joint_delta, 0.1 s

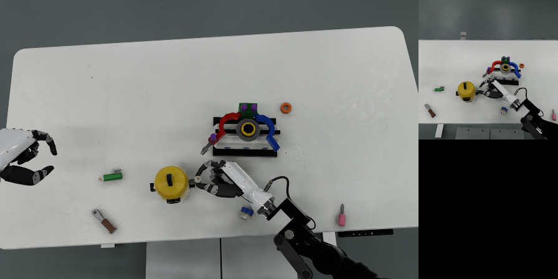R joints 14 -5 33 75 -83 -13 17, 332 55 89, -7 98 18, 100 7 1, 15, tips -41 130 186, -46 167 205, -49 122 152, -69 128 142, -89 134 133. L joints -111 92 38 -99 65 -24 -15, 347 346 219, -2 -65 -76, 99 -13 9, 22, tips 37 99 198, 41 158 210, 44 111 155, 65 115 148, 87 119 142. Camera 158 27 959, 30 0 -95, 0 -100 0

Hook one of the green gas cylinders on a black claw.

R500504499488500500508485t500500500i500500500m500500500r500500500l500500500 L500500500500500500500504t500500500i500500500
